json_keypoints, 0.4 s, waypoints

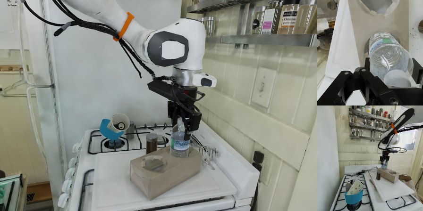R 595 -59 214, 0 0 -100, -8 100 0, 60. Camera 253 -545 510, 44 84 -32, 89 -45 5
{"arm": {"points": [595.2, -58.8, 334.1, 598.3, -98.6, 214.1, 591.6, -18.9, 214.1]}}

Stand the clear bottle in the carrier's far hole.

{"arm": {"points": [598.0, -58.8, 334.1, 599.3, -79.0, 214.1, 595.9, -38.5, 214.1]}}
